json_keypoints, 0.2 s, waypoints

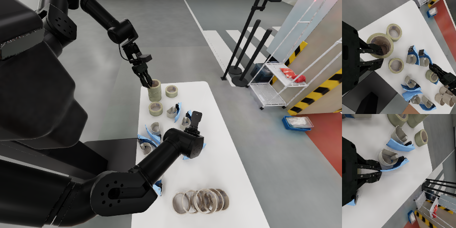R 570 65 31, 26 58 -78, 91 -41 0, 2. L 305 371 145, 32 -26 -91, -64 -77 0, 11. Camera 403 -301 717, 5 60 -80, 100 -7 0
{"right": {"points": [539.5, -3.9, 124.1, 560.3, 69.6, 30.9, 580.5, 60.6, 30.9]}, "left": {"points": [267.1, 402.5, 254.4, 294.9, 359.2, 144.8, 315.0, 383.3, 144.9]}}

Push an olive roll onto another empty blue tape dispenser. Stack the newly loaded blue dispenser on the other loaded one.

{"right": {"points": [539.4, -3.1, 123.7, 560.6, 69.4, 29.9, 578.9, 61.3, 29.9]}, "left": {"points": [267.3, 402.5, 254.4, 298.5, 363.6, 144.9, 311.4, 378.9, 144.9]}}
